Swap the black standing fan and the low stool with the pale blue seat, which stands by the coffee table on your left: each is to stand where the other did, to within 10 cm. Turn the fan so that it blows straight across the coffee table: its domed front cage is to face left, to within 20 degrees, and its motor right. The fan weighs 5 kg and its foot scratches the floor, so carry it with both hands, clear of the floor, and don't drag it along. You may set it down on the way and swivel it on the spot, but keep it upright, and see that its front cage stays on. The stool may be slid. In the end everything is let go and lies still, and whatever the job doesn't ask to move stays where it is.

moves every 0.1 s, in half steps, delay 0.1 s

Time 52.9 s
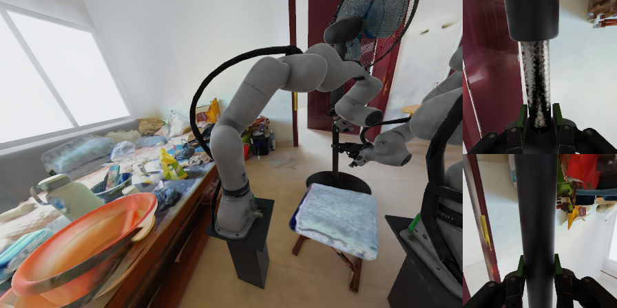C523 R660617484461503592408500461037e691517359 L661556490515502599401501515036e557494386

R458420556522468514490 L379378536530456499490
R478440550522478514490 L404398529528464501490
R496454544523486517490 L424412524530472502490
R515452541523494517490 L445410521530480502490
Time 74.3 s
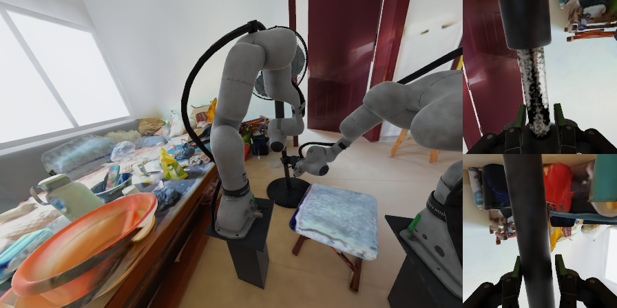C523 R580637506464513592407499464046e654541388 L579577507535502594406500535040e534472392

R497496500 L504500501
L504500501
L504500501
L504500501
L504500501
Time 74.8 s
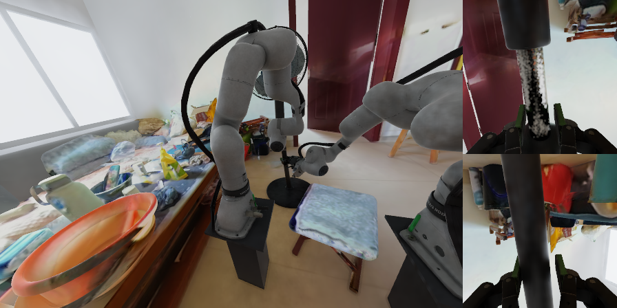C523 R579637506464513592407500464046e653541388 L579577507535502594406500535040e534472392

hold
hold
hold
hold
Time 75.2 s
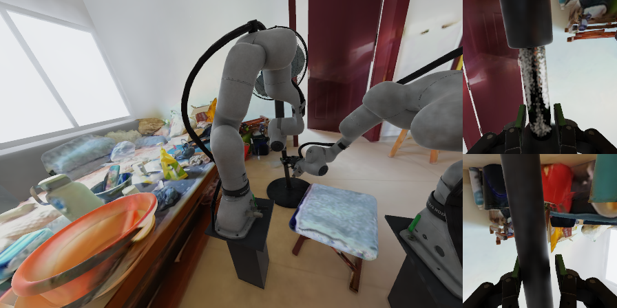C523 R579637506464513593407500464046e653541388 L579577507535502594406500535040e534472392

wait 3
R503490505502500501460 L500492503503500500500
R507482511504502501460 L502480504504500498500
R507472516506502502460 L500468506508500497500
R503466521507502501464 L500460506510500495500
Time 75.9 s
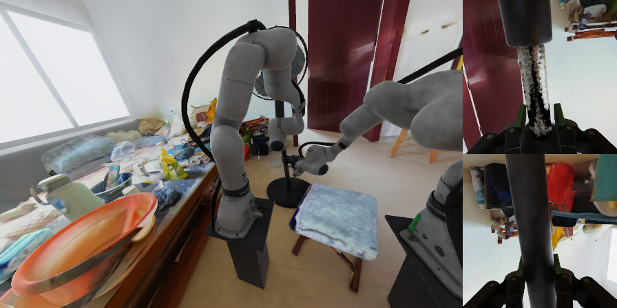C523 R580636506465513593406499465036e654541388 L579577507535502594406500535040e534472392

R503460524509502502464 L500454506510500495460
R505454528510504503464 L502448507512500495460
R510440538513504503490 L502432510515498492463
R514426546517506504490 L502416513519498490464
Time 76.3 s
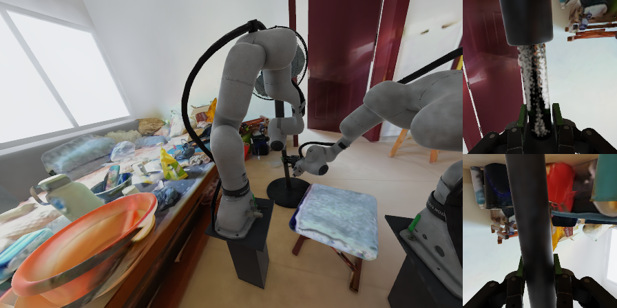C523 R580636506465513593406500465036e654541388 L579577507535502594406501535035e534472391

R517406557520508504490 L503394515523496488464
R521388565523508507490 L503372518526496485464
R521378565523508507490 L503362518526496485490
R521368565523508507490 L503352518526496485490
R521360565523508507490 L503344518526496485490
R522354564523508507490 L503336518526496485490e420448479
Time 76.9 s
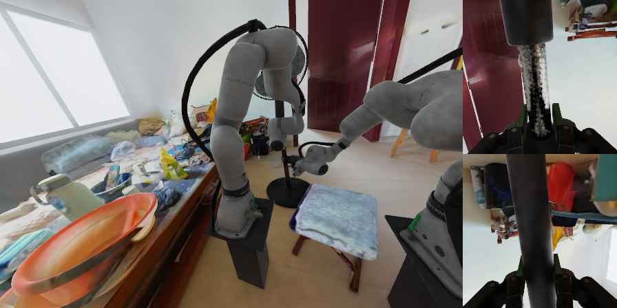C523 R580636506465513593406500465036e654541388 L580576507536502593407500536035e534472391

R523348562523508507490 L503330518526496485490e415444480
R525344560522508505490 L500326518524496484490
R527344560522508505490 L497326519526494482490
R530344557522508505490 L493324520526492482490
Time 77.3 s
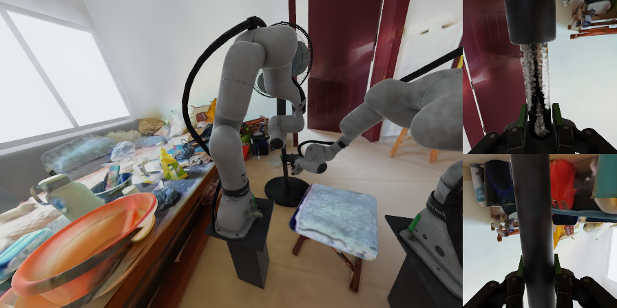C523 R579632507466512593406500465036e654539388 L581573507537502593407499537035e533471389

R524342555522504505490 L484320518524490481490
R518338552522502505490 L479318516524488481490
R502332547523494507490e526438488 L465312507524480481490
R486328541523488507490e520436488 L450310500524474481490
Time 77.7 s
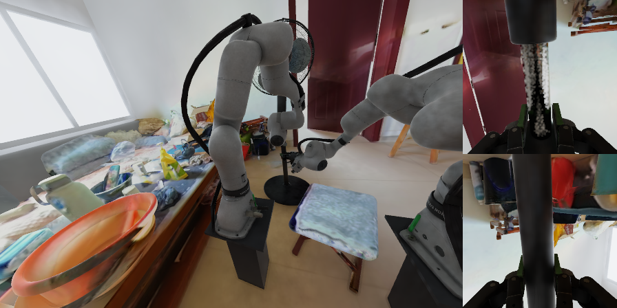C523 R579628507465513593406500465036e656536388 L581569507537502593407499537035e529468388

R461322530523476510490 L431306486526462482490
R442318522523468510490 L416304475524454484490
R417316511522458511490 L398304463526444485490
R399314501522450514490 L386304452527438487490
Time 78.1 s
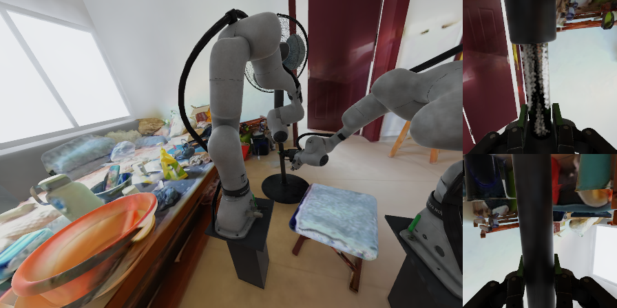C523 R572621504453513588412500453036e657532387 L575562504524502597403499524035e520463387

R387328493521444515490 L378322440526434488490
R380346487518442516490 L373340433526432491490
R377362481515442516490 L375358428526430494490
R375372480511440518490 L381370424527430496490
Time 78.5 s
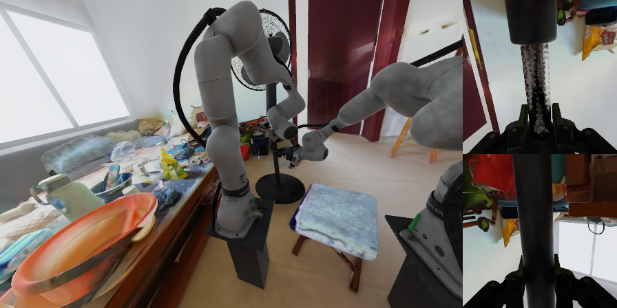C523 R556614496430511570429501429036e655528388 L558555496495501600400499495035e508458385

R376376479510440519490 L387374422526432501490
R381378480508442518490 L396374422526432504490
R384374482509442521490e423454510 L403372423526434506490
R384374485507442519490 L407370421526434509490
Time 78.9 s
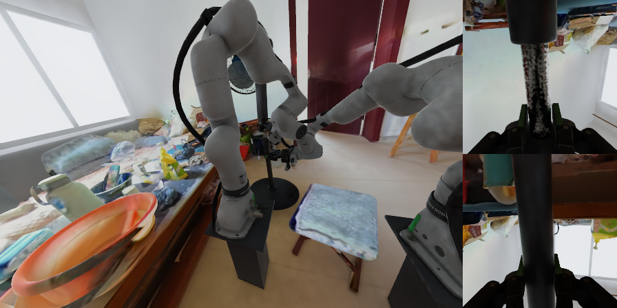C523 R539615483411512545455500411036e648527389 L540556485464502593407500464035e506458383

R392372492506446521490 L419370426526438509490
R402374498504452520490 L431370433526442512490
R418398509503460521490 L450396444525452514490
R432424518503468521490 L467422453524458515490
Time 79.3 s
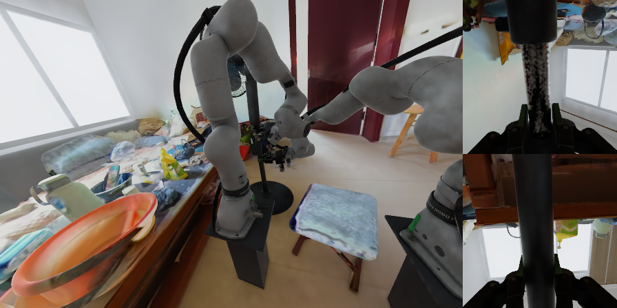C523 R524614473403512519481501402036e638526391 L525556475440503580420500440035e508458382

R447444531502478523490 L484444463524468518490
R459460542502486523490 L496460473524476518490
R470460556500494524490 L509462484524484521490
R479458564500500524490 L518458492524490521490
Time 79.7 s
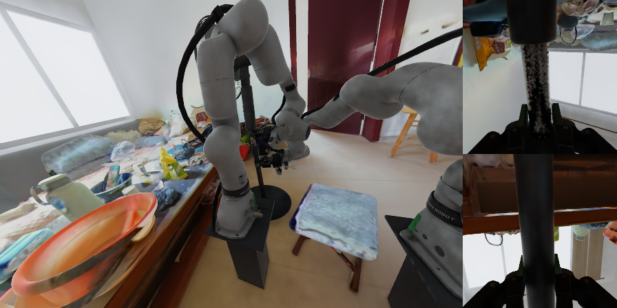C523 R518621467401513505495501400036e631531392 L519563470430504571429500430035e515460381

R483446569500502524490 L521448497524492521490
R484438571500502524490 L521438497524492521490
R483432569500502524490 L520432496526492519490e529514503
R481428568500502524490 L515428495524490518490e519510506
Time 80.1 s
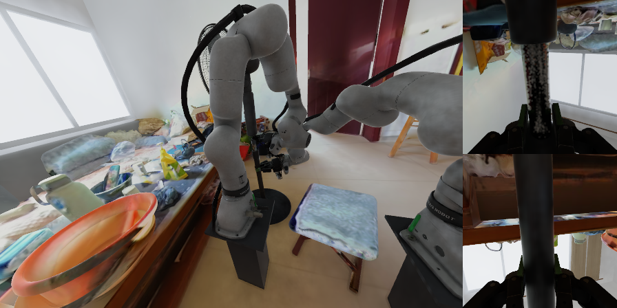C523 R518629467401513505495500400036e629538393 L519571470430503571429499430035e526464380

R479428564500502524490 L511428493523490517490
R479428561500502524490 L506428492523490517490
R482432555500502521490 L506432492520490514490
R484440549500500518490 L508438494515492513490
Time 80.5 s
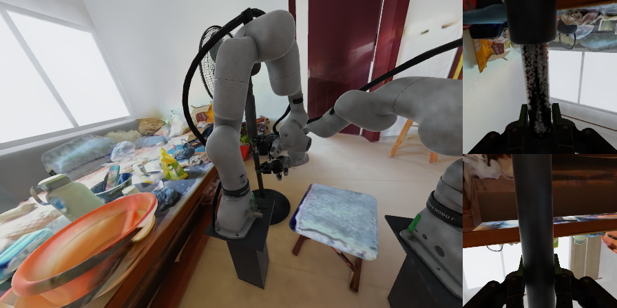C523 R518632468401512505495501400035e628542392 L519574470429501571429500429035e531467381

R489452541498500514490 L508450494512492510490
R494464532497500513490 L510460495509494508490
R501496514496496505540e479510497 L508488497502494504540
R511526496494494498540e477512499 L506516500496496499540
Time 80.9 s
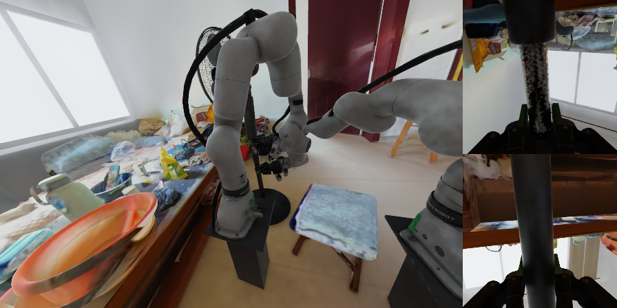C523 R518633468401512504496502400035e627543392 L518576469428501569431502428035e532468381

R510522501494496498540 L509512505494498500540
R510524501495498496540 L508506509496498502540
R506518502495498496537 L500502506496498505538
R503514503495498496527 L496502502496498505529
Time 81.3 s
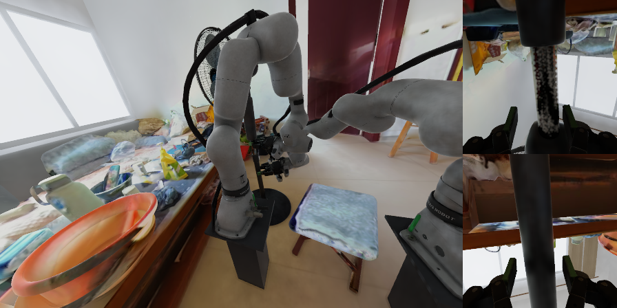C523 R519635468401511503497501400068e626544392 L520577469427503569431503427066e533468381

R502514501495498496517 L494502500495498506520
R502514501495498496507 L494502500495498506510
R502514501 L494502500495498506500
R503514503 L494500500496498507500
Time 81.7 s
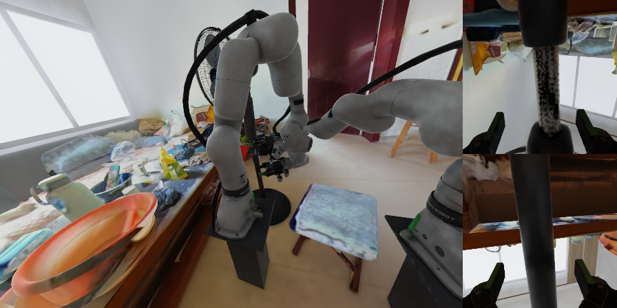C523 R519635468401511503497501400091e626544392 L520577469427503569431503427090e533469381

R503514503 L494500500496498507500
R502512504 L494498500498498506500
R500508503 L496498499
R500508503 L496498499
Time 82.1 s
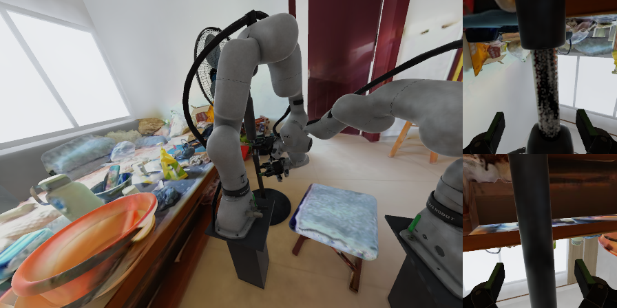C523 R519635468401512503497501400091e625544392 L519578469427503568432502427090e533469382

R500508503 L496496499
R500508503 L496496499
R502508504 L496496499
R502508504 L496496499
R502508504 L496496499
R502508501 L496496499
R502508501 L497494500
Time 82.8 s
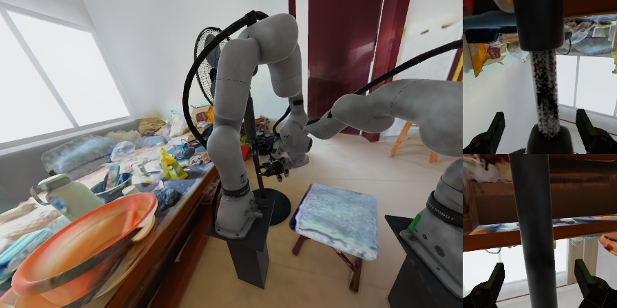C523 R519635468401512503497501400091e625544392 L519578469427504568432501427090e533469382

R500508503 L498494499
R500506503 L500494500
R500506503 L500496500
R502506501
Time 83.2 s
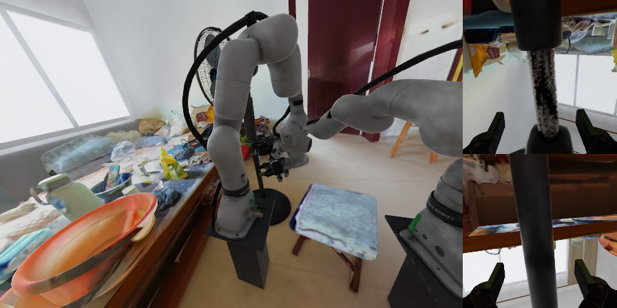C523 R519636468401512502498500400091e625544392 L519578469427503568432500427090e533469382

R502506501
R502506501
R502506501
R502506501
R499504502
R499504502
hold
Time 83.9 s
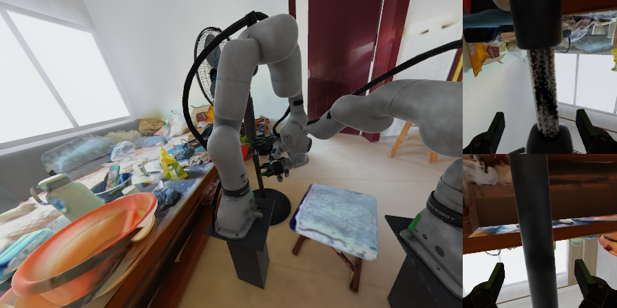C523 R519636468401513502498500400091e624544392 L519577469427502568432500427090e533469382

hold
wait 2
R521498500 L516498485
R543496499 L533498470
R598486499 L573500430498500499500
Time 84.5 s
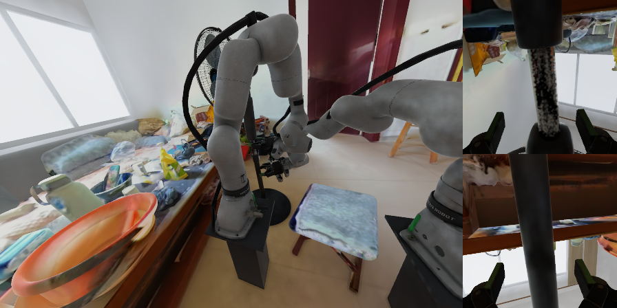C523 R520637468401513502498500400091e625544392 L520577469427502568432500427090e533469382

R647476497 L607504394497498497500
R679466497503506503500 L628532365486502483500
R691460492506510502500 L634560352475506471500
R687458484508512499500 L626584347467510456500
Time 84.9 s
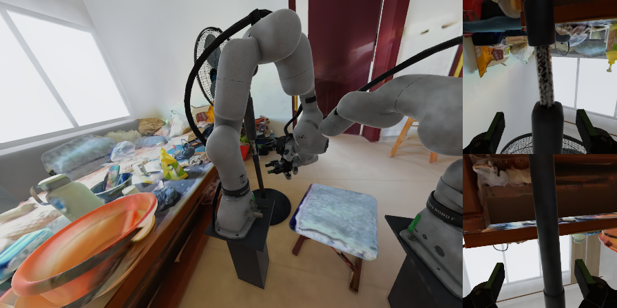C523 R539635472401513505495499400091e634540392 L535579455428508569430501428090e534469377

R681458476510514498500 L614598348460510445500
R679458472511518496500 L606604346458508432500
R682456469511522496500 L598602342460506424500
R688454468511526496500 L591598338461502417500
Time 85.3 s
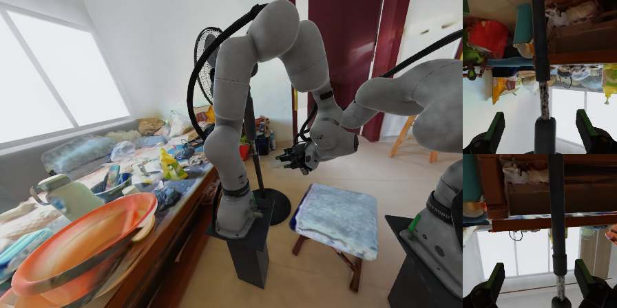C523 R569631474402513516484502401091e651531389 L555594432440537571426506433090e533468371

R695452466510530498500 L580596332459498415500
R697452463510532498500 L563590330459490415500
R697454460510534498500 L554584333458482417500
R694456458510536498500 L541576338457472421500
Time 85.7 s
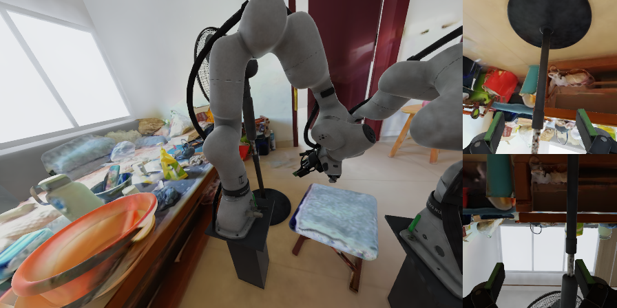C523 R601626474406513533468506405091e665522382 L570610409463570561430522432090e528465370

R690456457507536498500 L533570341455466427500
R686458454507538498500 L522562348454458434500
R685460453507538498500 L514558351451452440500
R682462450506540500500 L504550356451442450500
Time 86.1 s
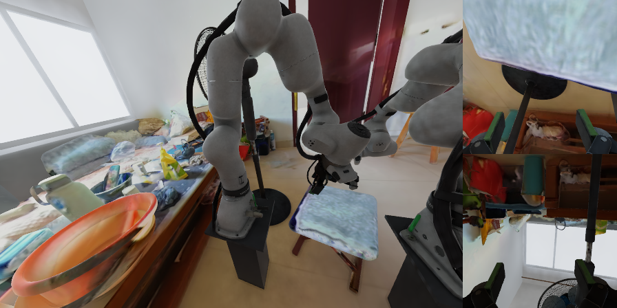C523 R634621472415513552449508414091e678514372 L577622387486590540449528419090e526464369

R683464449506542500500 L499548362450438460500e522512505
R682466447504544498500 L491544372451432471500e532516509
R681468445503544500500 L488542379450428478500
R678468442503546500500 L479538392454422489500
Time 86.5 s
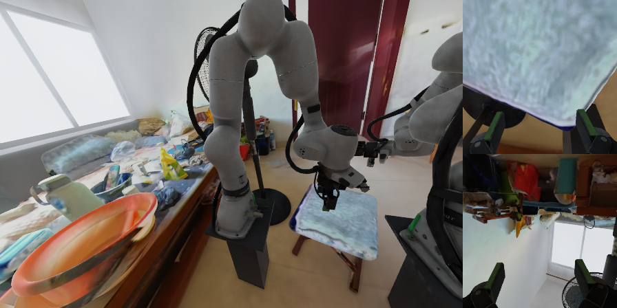C523 R666617467430512570430509429091e686509361 L578629367497599515477514404090e528465370

R677470441503546503500 L472532400459420496500
R675474437503548503500 L467526409465418504500
R675476437503548503500 L462520415468416510500
R675480434502550504500 L457516424476416516500
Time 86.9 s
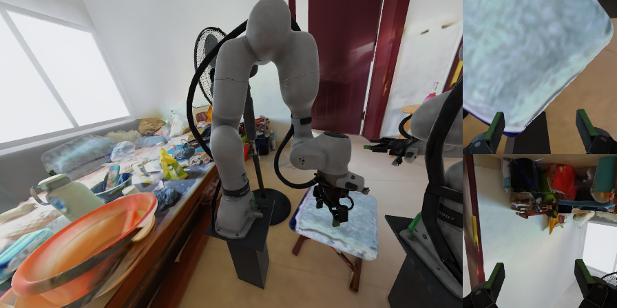C523 R699613460451511586414509450091e692506351 L573634351495600494513495401090e533468374

R675482431500550506500 L452514430480416520500
R675484428500552506500 L447512439488418524500
R675486428501552508500 L445512445494420526500
R675490428499552510500 L444514458500428524500
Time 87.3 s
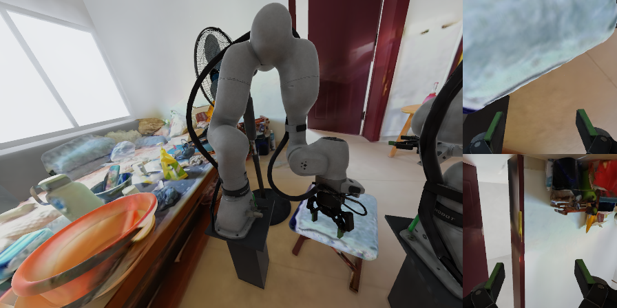C523 R729610450476508597403507476091e696504343 L566636341488598482549490413090e537471379

R673496430498552512500 L446514467505434522500
R651502437498546512500 L457518479506448518500
R628506446498542512500 L468520488507460511500
R586514461498530509500 L481518494506472505500
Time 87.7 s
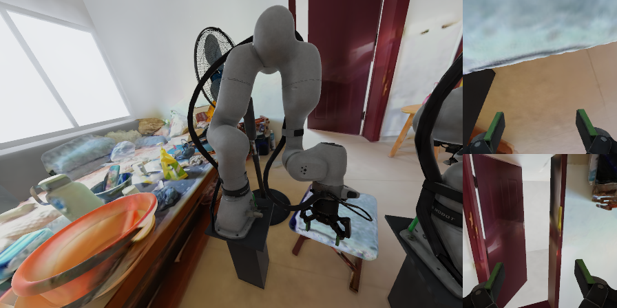C523 R757606439503506600400503503091e699504336 L558638335482596478571497430090e539473380

R556520474496520507500 L491516498506480502500
R523524488496512507500 L499512504506484500500
R507526495496506505500 L505508507504486498500
R496528499496504505500 L508506506504488495500
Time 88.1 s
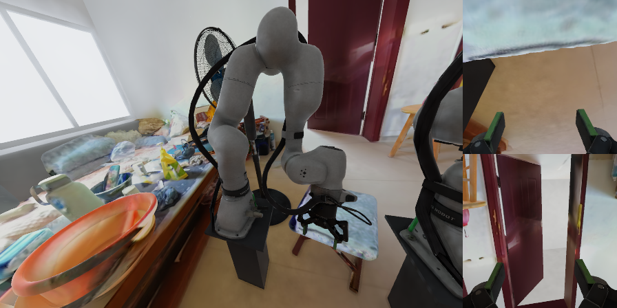C523 R768605435514505599401501514091e699504334 L555639334480595478575500434090e541475379

R493528499496502505500 L509506508504488495500
R493528499496502505500 L509506508504488495500
R492528501 L508506506504488495500
R492528501 L508504506504488495500
